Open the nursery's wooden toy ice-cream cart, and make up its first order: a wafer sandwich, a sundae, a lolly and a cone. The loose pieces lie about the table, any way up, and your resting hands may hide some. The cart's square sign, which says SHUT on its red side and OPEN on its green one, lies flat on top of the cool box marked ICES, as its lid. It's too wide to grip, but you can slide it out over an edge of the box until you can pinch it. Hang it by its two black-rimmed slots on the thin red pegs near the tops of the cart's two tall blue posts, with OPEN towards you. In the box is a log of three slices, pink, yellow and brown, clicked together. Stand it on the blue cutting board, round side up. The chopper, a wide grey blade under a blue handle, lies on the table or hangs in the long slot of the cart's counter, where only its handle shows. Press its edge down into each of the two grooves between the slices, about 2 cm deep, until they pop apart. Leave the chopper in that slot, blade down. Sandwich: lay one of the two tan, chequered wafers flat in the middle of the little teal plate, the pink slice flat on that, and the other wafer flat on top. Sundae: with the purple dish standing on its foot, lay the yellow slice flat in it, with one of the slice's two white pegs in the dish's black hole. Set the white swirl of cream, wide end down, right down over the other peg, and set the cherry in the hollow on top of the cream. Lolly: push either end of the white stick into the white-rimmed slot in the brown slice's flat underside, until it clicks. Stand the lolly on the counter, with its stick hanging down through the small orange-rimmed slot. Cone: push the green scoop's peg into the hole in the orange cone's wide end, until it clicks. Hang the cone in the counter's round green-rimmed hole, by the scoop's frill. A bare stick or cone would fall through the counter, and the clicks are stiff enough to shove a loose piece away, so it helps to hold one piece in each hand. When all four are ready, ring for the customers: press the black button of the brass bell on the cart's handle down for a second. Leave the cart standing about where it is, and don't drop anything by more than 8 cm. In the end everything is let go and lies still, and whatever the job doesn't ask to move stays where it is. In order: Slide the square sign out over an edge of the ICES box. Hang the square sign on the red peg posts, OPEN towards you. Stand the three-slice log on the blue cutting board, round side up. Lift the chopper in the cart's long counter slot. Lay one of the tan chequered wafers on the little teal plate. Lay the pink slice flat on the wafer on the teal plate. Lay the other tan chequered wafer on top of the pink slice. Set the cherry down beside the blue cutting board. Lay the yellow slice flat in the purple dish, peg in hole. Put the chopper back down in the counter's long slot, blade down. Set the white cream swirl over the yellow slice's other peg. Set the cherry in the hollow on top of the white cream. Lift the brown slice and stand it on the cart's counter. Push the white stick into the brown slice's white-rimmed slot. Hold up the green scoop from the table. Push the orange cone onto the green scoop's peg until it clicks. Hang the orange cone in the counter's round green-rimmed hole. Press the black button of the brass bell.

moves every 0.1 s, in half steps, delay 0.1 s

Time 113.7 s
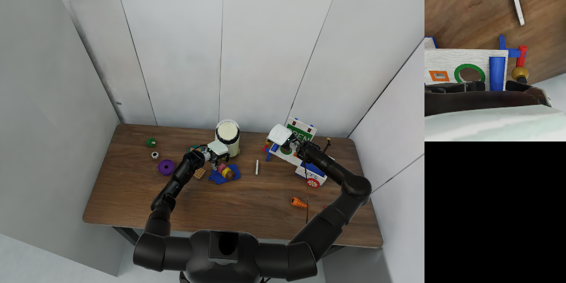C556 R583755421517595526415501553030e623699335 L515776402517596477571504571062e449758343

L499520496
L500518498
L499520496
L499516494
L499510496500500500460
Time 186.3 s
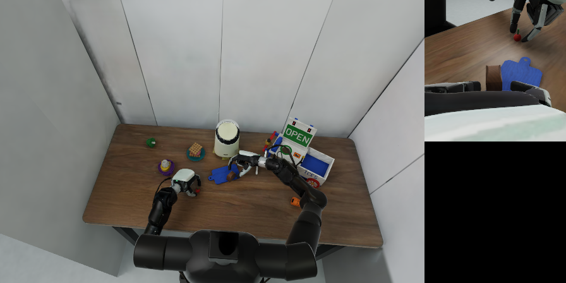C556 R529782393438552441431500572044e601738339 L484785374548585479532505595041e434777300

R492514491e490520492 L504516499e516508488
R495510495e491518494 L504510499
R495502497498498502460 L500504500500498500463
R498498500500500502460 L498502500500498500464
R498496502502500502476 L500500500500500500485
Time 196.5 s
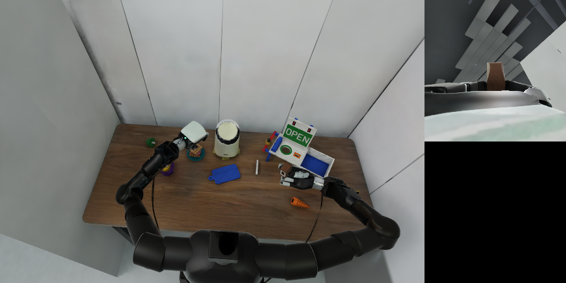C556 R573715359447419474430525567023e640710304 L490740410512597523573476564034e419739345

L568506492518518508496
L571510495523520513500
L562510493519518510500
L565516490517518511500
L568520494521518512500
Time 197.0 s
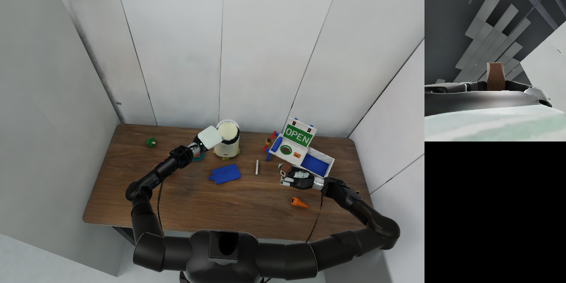C556 R573715359447419474430525567023e640710304 L505743409507592538583474549034e427742349

L560518491517516511500
L564526484515518511500e523496513
L565526488521518512500e523496513
L559526489519516510500
L560532485517516511500
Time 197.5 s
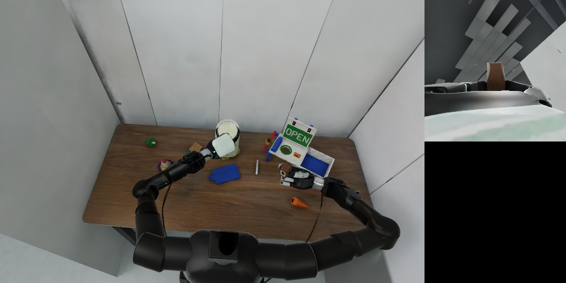C556 R573715359447419474430525567023e640710304 L519749407504585552591475533034e433743351

L562538485519516512500
L561540481517516511500
L561546477514516509500
L557550478517514511500e531510502
L556558476515514511500e533512499
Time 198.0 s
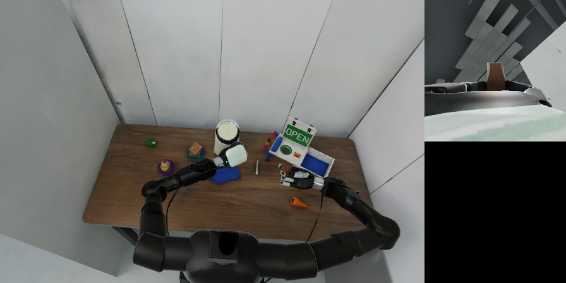C556 R573715359447419474430525567023e640710304 L532758404504575566596480518034e441746351

L539540481510510508500
L539536483509510506500
L546542484516512509500
L555556478517514511500
L541544479508512509500
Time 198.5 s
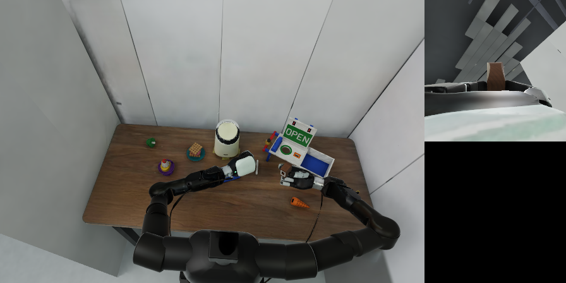C556 R573715359447419474430525567023e640710304 L542768400504566575599486506034e448749351

L539540481508510507500
L540538485514510507500
L542540485512510508500
L539540480508512509500
L524524489507508505500
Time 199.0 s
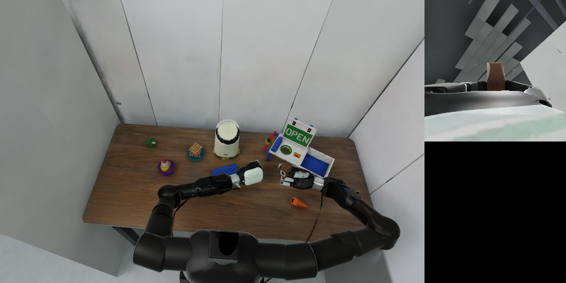C556 R573715359447419474430525567023e640710304 L552778396507559581600493496034e456752349

L517518494507504503500
L515516495505504503500
L517518492505504503500
L515514493505504503500
L513512493
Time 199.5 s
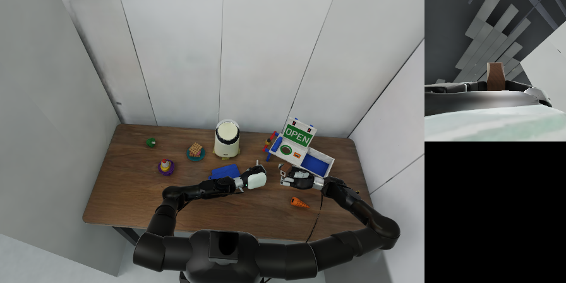C556 R573715359447419474430525567023e640710304 L556782394508554583600497492034e460753349

L513512493502504502500
L513510495504504501500
L511510496
L505506497
L502504498
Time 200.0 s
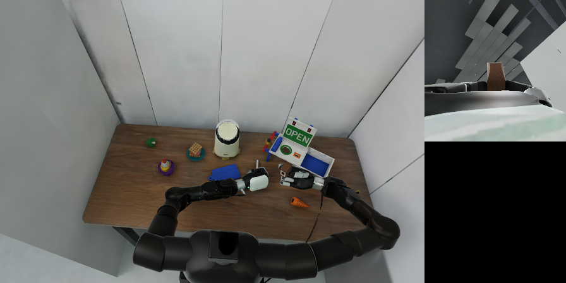C556 R573715359447419474430525567023e640710304 L558785394509552585600498490034e463753348

hold
hold
hold
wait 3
L501510506500502500500
L502520510
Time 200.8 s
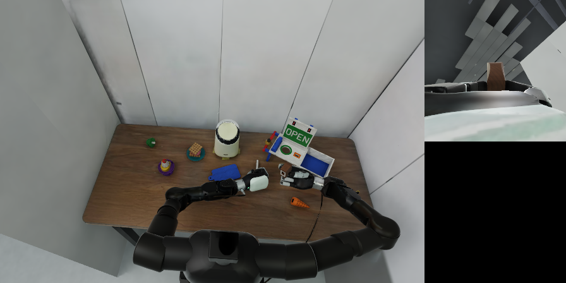C556 R573715359447419474430525567023e640710304 L559785393510552585599498489034e463754348

L501524514
L500520510
L501512506500502502500
L501510506500502502489
L502512508500500500489
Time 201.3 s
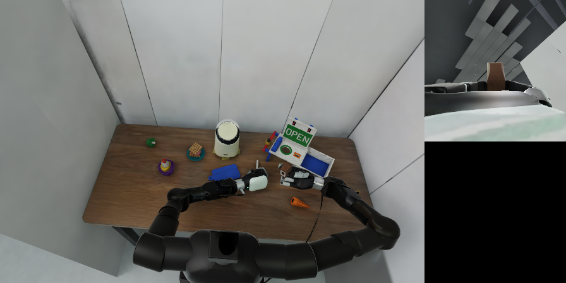C556 R573715359447419474430525567023e640710304 L559789395511553584599498488032e465754347

L502512510500500500495
L502512510
L501506506500498500477
L501502504500498500477
hold
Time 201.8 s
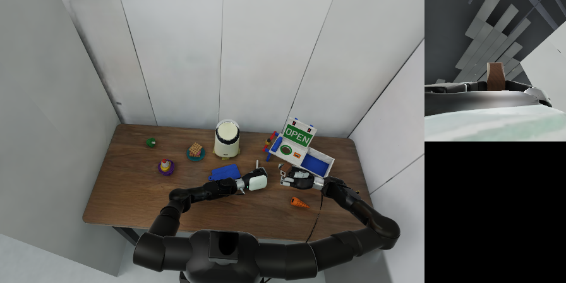C556 R573715359447419474430525567023e640710304 L559791397511552585599498488007e466754347

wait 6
L498472500
L497444503
L489438476500504498498
L480442455501506496498
L480462443499508496498
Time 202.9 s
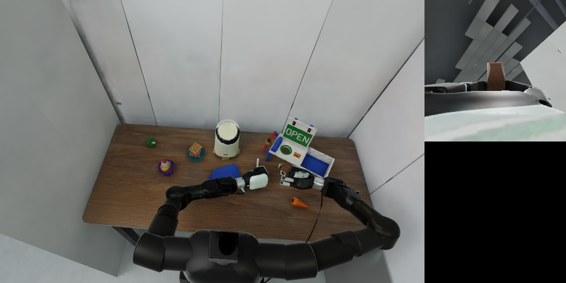C556 R573715359447419474430525567023e639710304 L558784395511552584599498488007e463752349

R486510509e495496515 L478474435500510498498
R471520516e491506526 L475476430498510498498
R461524520498500498490 L472474426497510497498
R472516514 L481482451499508496498
R469518517 L481484451499508496498
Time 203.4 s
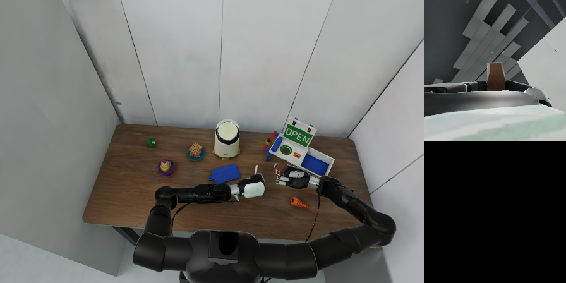C556 R569718362446420475430526567023e638711308 L553776380519553583598495481007e451753348

R458526525500502500490 L476480444500508498498
R447534530 L473474430500510498498
R463524518 L481480451500508498498
R463524518502500498490 L479480451499508496498
R456528524 L474476446499508496498
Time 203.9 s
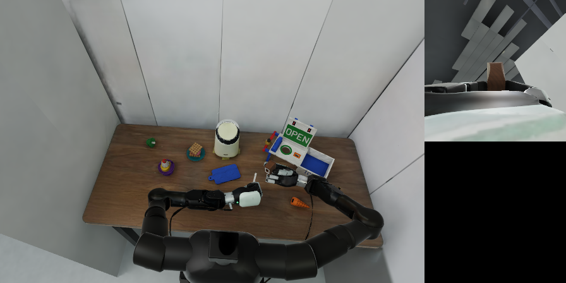C556 R560723366447419475430526567023e634718314 L548772368525553581596492475007e444753346

R451532529 L469470433499510496498
R463522518 L480480453500508498498
R463524518500500498490 L476474456500508498498
R458528523499500496490 L468466454499510496498
R453532528501500494490 L461458443497514495498
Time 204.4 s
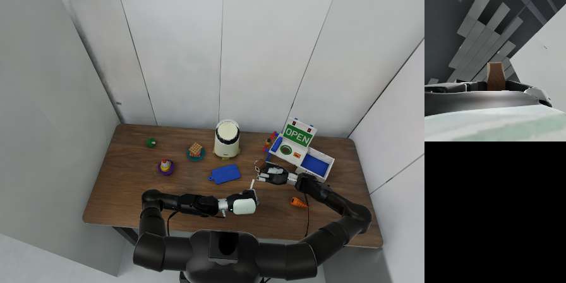C556 R551729372445420476431527567023e629723319 L543766356532552579594490469007e438753345

R463520516 L473474461497510497498
R472514514 L473468467499512496498
R476516513 L466458466499514494498
R473520516501502496490 L459444460498518492498
R478514511e485502517 L470456474501512494498
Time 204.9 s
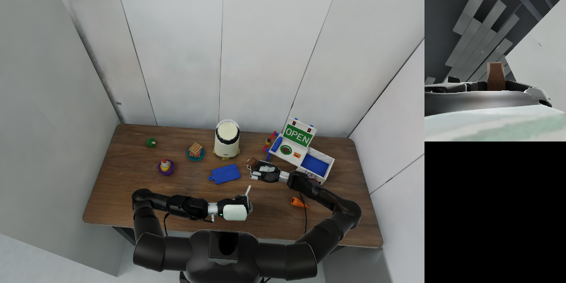C556 R544734376443421476432528567023e625727324 L535758346542553573590485459007e428748344

R489506504 L468452493503514493498
R497502503 L460444502498518492498
L452430512500518492498
L466450515505508495498
L471456527505508495498
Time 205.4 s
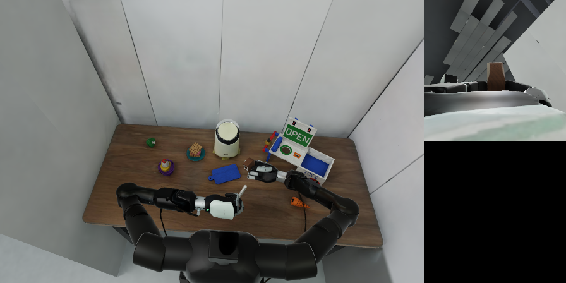C556 R542735376442422475432529567023e623727326 L526746344555552566583479448007e416737345

L473458528501512494498
L469456537501510494498
L475462538503506495498
L480468529503504497498
L487480517
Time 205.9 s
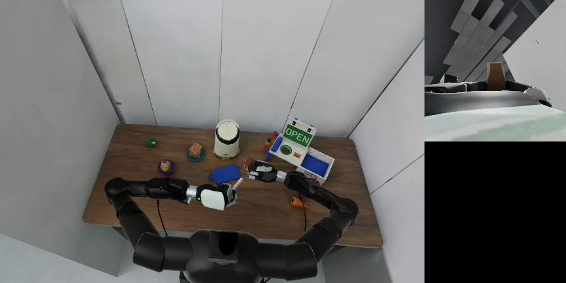C556 R542735376442422475432529567023e623727326 L520738349563550560576475440007e409727346

L497486517502502500498
L503488516
L504488518500504500498
L505488513
L505488515
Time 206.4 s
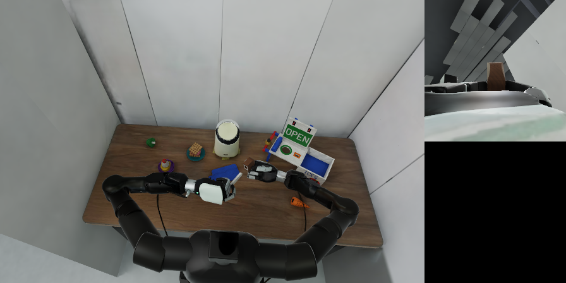C556 R542735376442422475432529568023e623727326 L519735353564549559575475439007e409724347

L505488513502504498498
L504490511
L504494507
L502494502
L502496498
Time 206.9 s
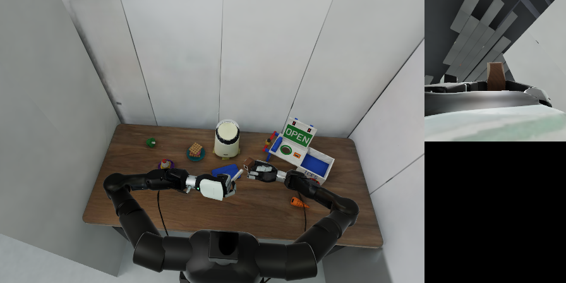C556 R542735376442422475432529568023e623727326 L520734356565548558574474438007e410723348

L502496498
L502496498
L500496498
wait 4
L505500503503502497498
L512502508505502495498
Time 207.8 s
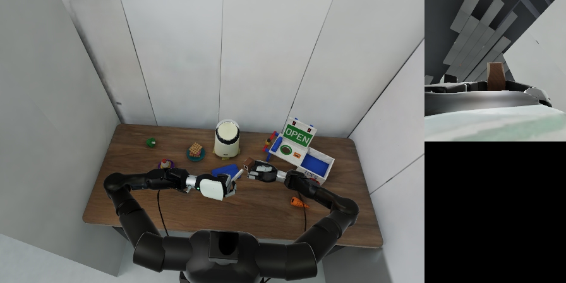C556 R542735376442422475432529568023e623727326 L520734356566548558574474437007e410723348

L515502513505502497498
L515502513505500497498
L510500510
L510500508
L510498510
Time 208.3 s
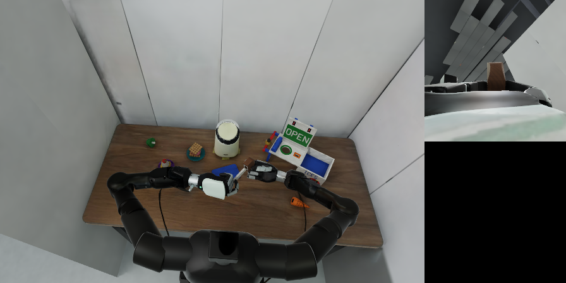C556 R542735376442422475432529568023e623727326 L523734358567545558572475436007e413724350

L508498510
L508498510
L510498510
L510498510
L507496505
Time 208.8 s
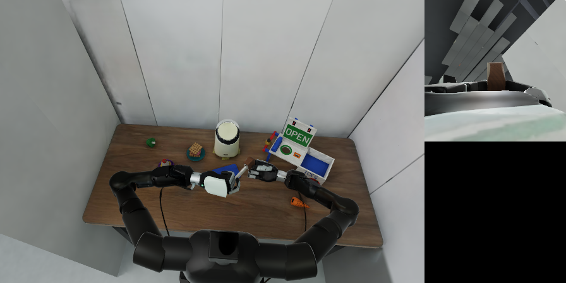C556 R543735377442422476433529568023e623727326 L525734360567545559573475436007e414724351

R497500495 L505498503
R495500495 L505498503
R495500495 L504498501
R497500495 L504498501
R497500497 L504498501
R497500495 L504498501
R495500497
R495502497
R495502497
R495500497
R497502497
R497502497
R495502497 L497498495
R495500497 L492500491498500500498
R495502497 L488502490
L491502494
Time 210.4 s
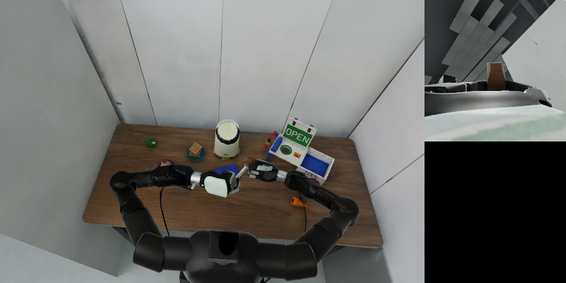C556 R542735377442422476433529568023e623727326 L525734360568545558572475435007e415724351

L490502492
R504500501 L488502490
R505500503 L487502486
R505500503 L488502492
R505500505 L493502497
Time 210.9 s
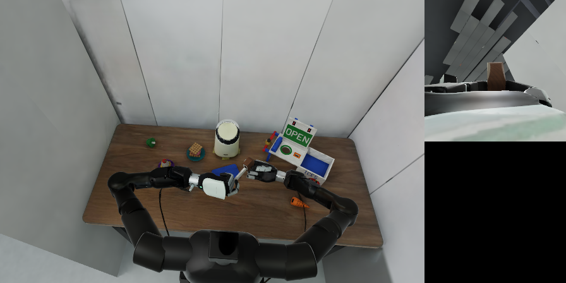C556 R542735377442422475432529568023e623727326 L523734357568545558572475435007e413724350

R505498503 L494502501
L496502501
L496502501
L496502501
L496502501
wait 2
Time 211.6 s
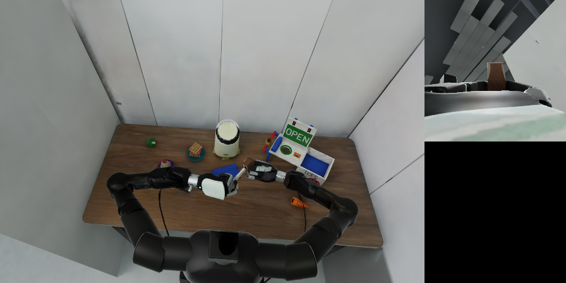C556 R542735376442422475432529568023e623727326 L522734357568546558572475436007e412724349

hold
L502504508500504500498
L505508515498506500498
L505510515
L509504512
L510500510
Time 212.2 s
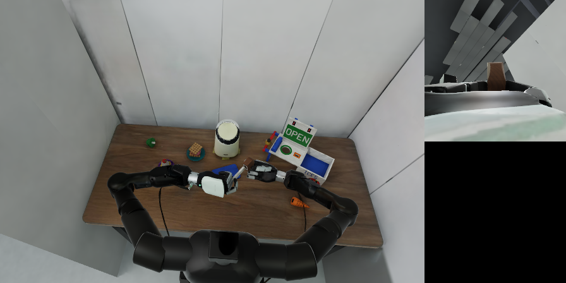C556 R542735377442422475432529568023e623727326 L522735360569545557571474435007e413724350

L512498510
L512498510
L513498512
L513498512
L508500510
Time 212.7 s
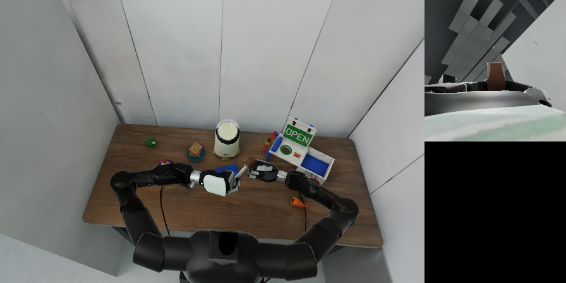C556 R542735377442422476433529568023e623727326 L525735361570545556570474434007e415724351

L503500505
L501502504
hold
hold
hold
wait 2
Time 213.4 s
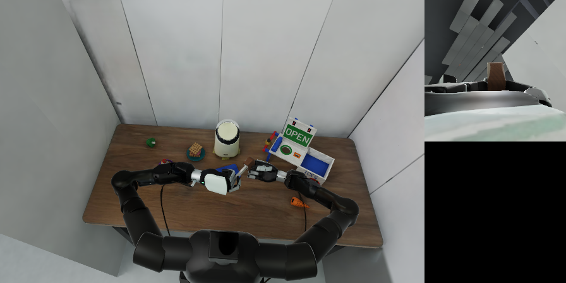C556 R542735377442422476433529568023e623727326 L525735362570545556570474434007e416724352

hold
L506502507
L513502514
L516500519
L516498517
L511498512
L508498510
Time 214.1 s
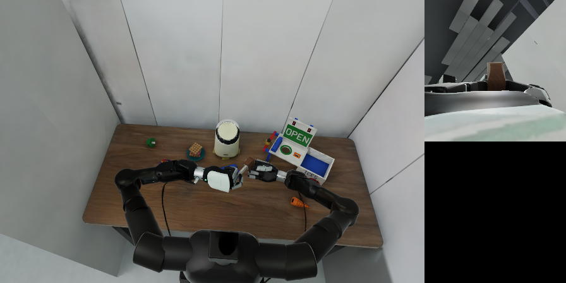C556 R542735377442422476433529568023e623727326 L528735365569545556570474434007e419724354

L510498510
L511498514
R495500497 L509498512
R493500495 L501498504
R492500493 L496498499
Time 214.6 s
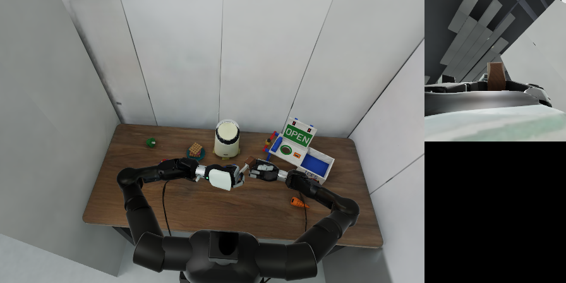C556 R543735378441423477434530569023e623727326 L529735366570546555570474433007e421724355

R492498491 L496498499
R492500493
R495500497
R497500497
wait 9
L503500503500498500525
L501500504500498500525
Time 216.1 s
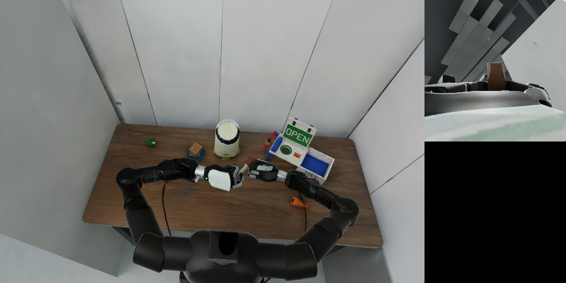C556 R543735378441422476434529569023e623727326 L529735366570546555570474433008e420724354

L501500504500498500514
R509502512 L501498494502502500505
R511504512 L501498494
R506502509 L501498496
R506502507
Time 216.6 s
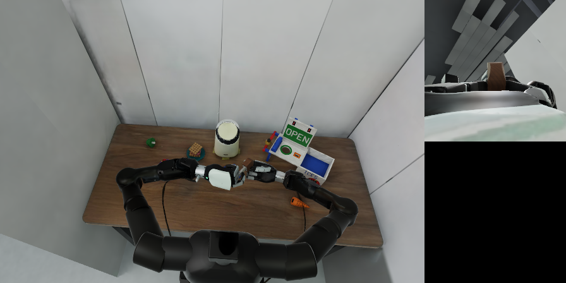C556 R541735376443422474431528567023e623727327 L529735367568546557571475435019e420723354

R503502505 L494478499
R503500503 L488458502
L485444505
L485444507
L491466504
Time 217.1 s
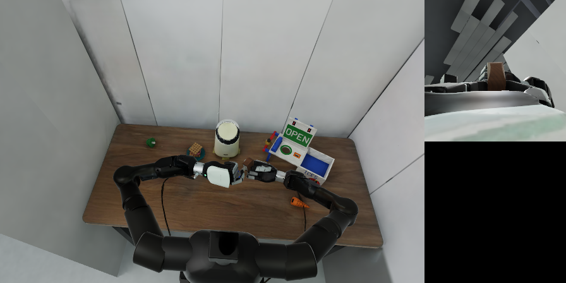C556 R541735376442422475432529567023e623727326 L527728367569546556571474434019e419720355

L497486503
hold
hold
hold
L482500502
L468500503
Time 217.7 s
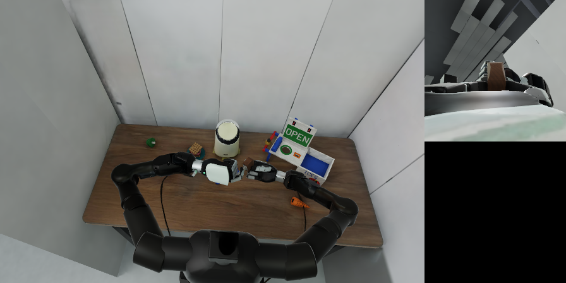C556 R541735376442422475432529567023e623727326 L526724367569545557571475434019e417717355

L464500504
L472500502
L478500501
L482500500
L482502500
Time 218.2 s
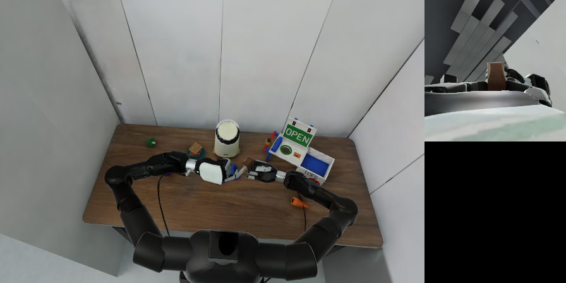C556 R541735376442422475432529567023e623727326 L520724368568545557571475434019e412715352

L482502500
L482502500e486486493
L484502499e486486493
L490502500
L496496501
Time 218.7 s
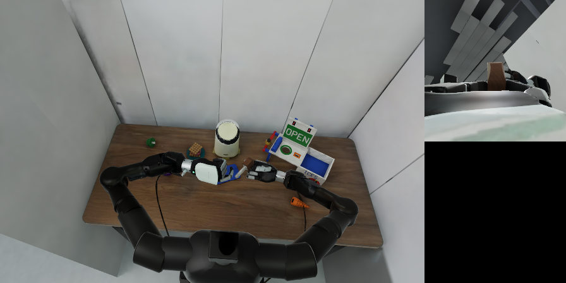C556 R541735376442422475432529567023e623727326 L516725368568546557571475434019e409714350

L500496500
hold
hold
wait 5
R515502505502504491490 L480510521493492497510
R529502512504510483490 L462522541489482498510
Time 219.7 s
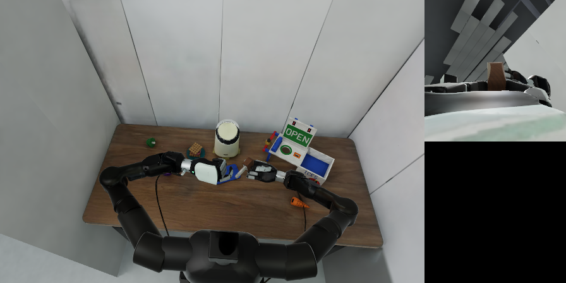C556 R542735377442422475432529568023e623727326 L516725368569546557571474434020e409714350

R529500510504510483490 L462526543490480500507
R528500508504508483490 L460528543490480500513
R530502508506510480490 L455528548487478499513
R533504511507512476490 L449532556487474499509
R537502512507512476490 L447534556487474499513
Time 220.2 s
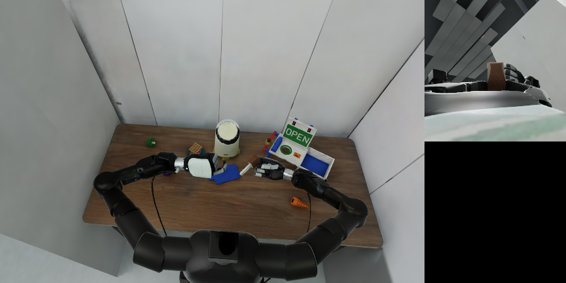C556 R549736380429433480445536575023e628720323 L507729378560550562580468448033e404715345

R535500513507512476490 L447534556485474499512
R535502513505512476490 L447534556485472499508
R535504513505512476490 L446534554487472499507
R537504512507512476490 L446534552487474499507
R535502513507512476490 L447534550485474499505
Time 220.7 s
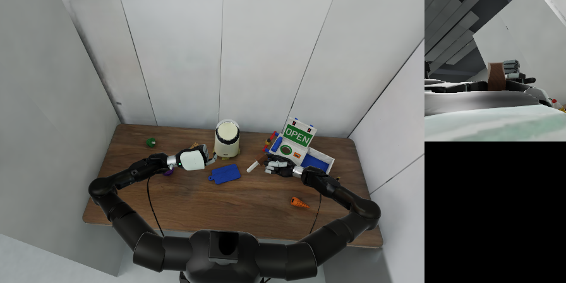C556 R557737384415449486462541583023e633712319 L496735390548556568587462470043e400718340

R535502513507512476490 L447534550485474499506
R535502513507512474490 L445534550485474499506
R533502511505512476490 L448534546487476499505
R535500513505512476490 L446534544487474499507e492520483
R538502514507512474490 L444536545485472497507
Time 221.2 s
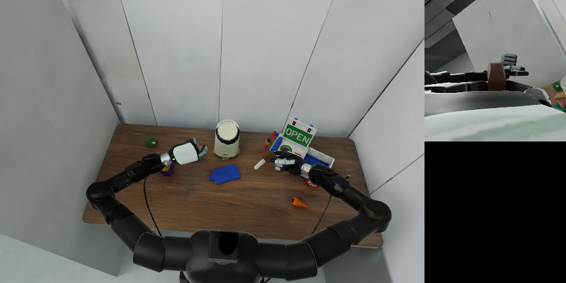C556 R566738388406468494480543588023e636705315 L485742401535563570591458492046e398720337

R535502513507512476490 L449534539485476497505
R534500513508512478490 L449536538485476499506
R535502513507512476490 L445534538485474499506
R533502511505512476490e503466495 L448530536487476499505
R535502513505512476490e503464495 L448532534487476499515
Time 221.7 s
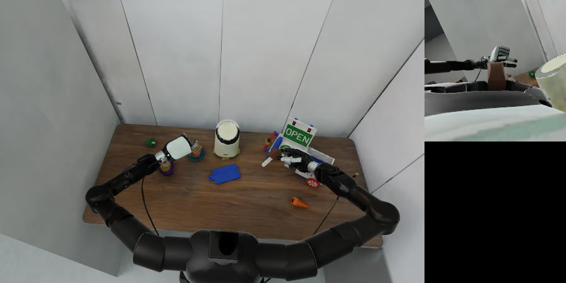C556 R575739392401487505499540592023e637700312 L474748411522570568589457516050e397723335

R536500515507512474490 L442536537485472497515
R530496516508510478490 L451532531487476497509
R532498514508512478490 L451534529487476497505
R536504515507514474490 L445536532485474497500
R531504512505512476490 L454532526485478499500
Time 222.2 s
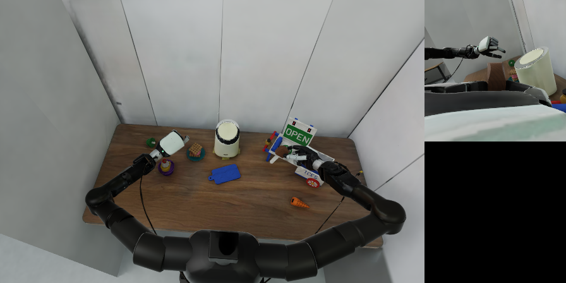C556 R583740396402506516517534592023e638694311 L462754419511577563582457538060e397724334

R532500514505512476490 L450532525485476497500
R536502515507512474490 L447534528485474495500
R531500512506510478490e495476505 L454532522487478497500
R532502514506512478490e493474508 L451534521487476499500
R534500517509514474490 L446536524485474497500
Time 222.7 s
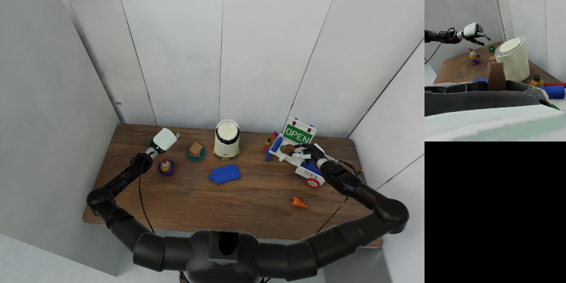C556 R592742399407525528534525591023e638691311 L450760426501583555571461558060e398726334

R526496517508510478490 L455530520487478497500
R524500515506508478490 L451532519487476497500
R530506518507512474490 L445534520485474495500
R526504515506510478490e490484519 L456532515487478497500
R522506516506510478490e487480523 L450530515487476499500
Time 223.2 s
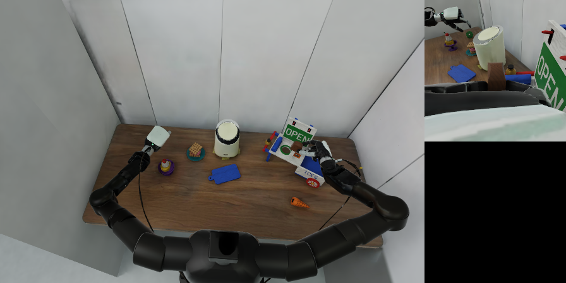C556 R601743404418540541549511586023e637688313 L438767432493589545556466576060e399728335

R529502520507512474490 L446530518485474495500
R522496518506508480490 L458526515487480497500e513518505
R515500511503506487490 L460522515489482498500e514518507
R514502509503506487490 L468520513491482496500
R512504508502504489490e488482519 L469524509489484496500
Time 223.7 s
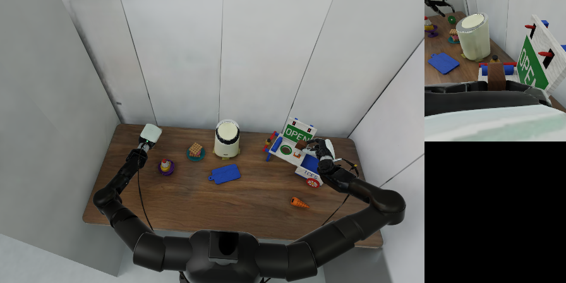C556 R607743407429550550557500582023e635686316 L427771437488593535540473587060e401730336

R508502507502502491490e486478519 L475522507491488498500
R506496507503502493490 L483514506494492499500
R501494506 L491510506493494497500
R497496505 L493510506495494497500
R497498503 L491508506496494499500
